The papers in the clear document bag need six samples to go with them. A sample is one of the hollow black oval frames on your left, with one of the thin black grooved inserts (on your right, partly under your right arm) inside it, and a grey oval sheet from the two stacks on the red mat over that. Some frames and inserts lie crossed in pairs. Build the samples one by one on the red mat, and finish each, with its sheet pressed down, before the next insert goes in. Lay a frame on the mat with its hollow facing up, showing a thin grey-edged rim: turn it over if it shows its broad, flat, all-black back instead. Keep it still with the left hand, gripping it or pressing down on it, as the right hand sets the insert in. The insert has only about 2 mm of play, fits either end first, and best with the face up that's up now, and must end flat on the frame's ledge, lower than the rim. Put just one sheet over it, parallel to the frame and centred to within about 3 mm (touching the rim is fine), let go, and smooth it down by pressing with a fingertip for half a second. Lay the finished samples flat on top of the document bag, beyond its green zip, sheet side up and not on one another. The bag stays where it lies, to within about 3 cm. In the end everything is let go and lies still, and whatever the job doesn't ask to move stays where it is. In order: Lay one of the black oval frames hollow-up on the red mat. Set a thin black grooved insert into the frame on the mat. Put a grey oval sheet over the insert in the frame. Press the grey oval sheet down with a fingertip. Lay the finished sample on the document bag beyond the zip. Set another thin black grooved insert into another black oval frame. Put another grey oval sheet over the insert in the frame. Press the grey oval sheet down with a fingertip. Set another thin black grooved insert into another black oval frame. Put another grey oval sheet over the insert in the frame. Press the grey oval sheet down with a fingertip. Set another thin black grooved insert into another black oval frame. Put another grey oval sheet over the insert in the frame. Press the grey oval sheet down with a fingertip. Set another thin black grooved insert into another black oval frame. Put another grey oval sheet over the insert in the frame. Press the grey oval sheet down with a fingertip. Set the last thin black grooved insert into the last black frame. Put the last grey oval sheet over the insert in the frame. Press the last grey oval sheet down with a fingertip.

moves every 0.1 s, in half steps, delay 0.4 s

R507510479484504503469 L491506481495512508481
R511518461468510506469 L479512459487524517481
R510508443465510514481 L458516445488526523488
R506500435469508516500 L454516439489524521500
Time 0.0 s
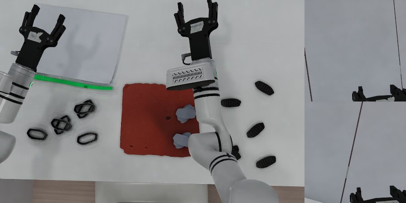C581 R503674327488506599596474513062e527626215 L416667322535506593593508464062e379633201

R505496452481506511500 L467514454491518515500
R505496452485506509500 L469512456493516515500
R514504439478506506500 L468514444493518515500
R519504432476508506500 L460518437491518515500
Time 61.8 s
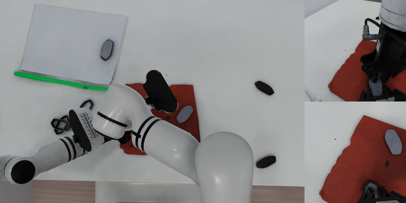C581 R469711258499600501551501414017e514606237 L463710258559573534550500413029e378608234

R504504496 L498504498
R504502496 L498504498
R504502496 L498504498
R504504496 L498504498
R504504496 L498504498
R504502496 L498504498
R506490496 L498504498
R508480497 L498504498
R522474500500510500500 L498504498
R532474502500518500500 L498504498
R554478492498518500514 L496498498
R563480486500518500514 L496492498
R569486477500518500509 L488478505500490500490
R566490473500516500500 L481466515502480500490
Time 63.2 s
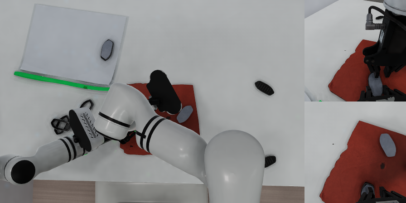C581 R472707258500600501547501412017e518605237 L463710258559573534550500413029e378608234

R556494476498512500500 L483470511502484500490
R554494476498512500500 L474472526500482500490
R556496474500516500500 L461470545500478502490
R545498481500510500500 L469474544502482502490
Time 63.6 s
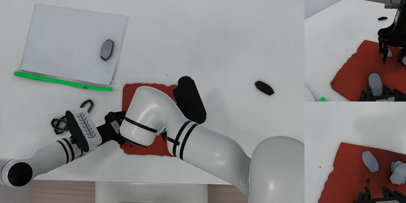C581 R485704255499600501534501406030e530603235 L461707258557573536554499416029e378606235

R533498482500508500500 L471480544502486500490
R531498484500512500500 L464484553502484500490
R537498481500512500500 L454484565502480500490
R523498490500508500500e523506478 L473490540500488500490
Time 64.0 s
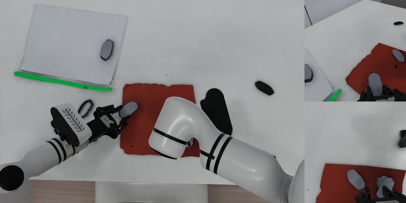C581 R496703251500600500525500403030e541602231 L455702264551574544566499425029e376602236

R519500489500508500500e519506481 L473494540500488500490
R519500489500512502500 L466496553500484500490
R529498484498512500500 L455494569502480502490
R518498493500508500500 L473496540502488502490
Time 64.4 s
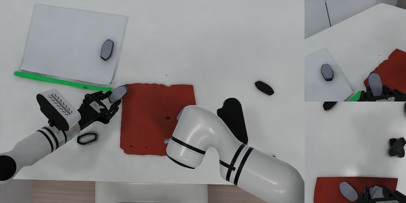C581 R503703248500600500518500402030e547601227 L448698274546573550574500432029e373599237

R514498493500508502500 L479498540502490500490
R517500491500512502500 L470502554500484500490
R525500488500514500500 L459504567502480500490
R512498493500508500500 L479502542502490500490
